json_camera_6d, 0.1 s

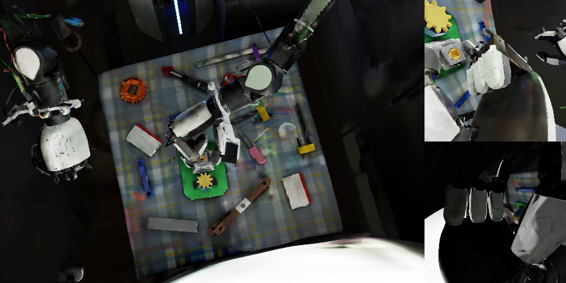R -330 25 988, -3 12 99, -38 -92 10, 47, tips 38 111 73, 40 40 79, 22 77 8, 37 76 -6, 51 75 -20. L -23 42 1039, 2 47 88, -99 15 -6, 37, tips 45 -100 68, 42 -36 71, 27 -70 9, 41 -69 -5, 55 -66 -17. Camera 1104, 0 -20 -98
{"right": {"position": [-0.330, 0.025, 0.988], "rotation": [-0.924, 0.376, -0.068, -0.381, -0.919, 0.098], "gripper": 0.047, "thumb": [0.038, 0.111, 0.073], "index": [0.040, 0.040, 0.079], "middle": [0.022, 0.077, 0.008], "ring": [0.037, 0.076, -0.006], "little": [0.051, 0.075, -0.020]}, "left": {"position": [-0.023, 0.042, 1.039], "rotation": [0.156, 0.869, -0.469, -0.988, 0.145, -0.059], "gripper": 0.037, "thumb": [0.045, -0.100, 0.068], "index": [0.042, -0.036, 0.071], "middle": [0.027, -0.070, 0.009], "ring": [0.041, -0.069, -0.005], "little": [0.055, -0.066, -0.017]}}

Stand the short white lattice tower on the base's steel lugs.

{"right": {"position": [-0.330, 0.025, 0.988], "rotation": [-0.925, 0.374, -0.068, -0.380, -0.920, 0.098], "gripper": 0.052, "thumb": [0.038, 0.111, 0.073], "index": [0.040, 0.041, 0.079], "middle": [0.022, 0.077, 0.008], "ring": [0.037, 0.076, -0.006], "little": [0.051, 0.075, -0.020]}, "left": {"position": [-0.023, 0.043, 1.047], "rotation": [0.149, 0.871, -0.468, -0.988, 0.144, -0.046], "gripper": 0.019, "thumb": [0.045, -0.100, 0.068], "index": [0.042, -0.036, 0.071], "middle": [0.027, -0.070, 0.009], "ring": [0.041, -0.069, -0.005], "little": [0.055, -0.066, -0.017]}}
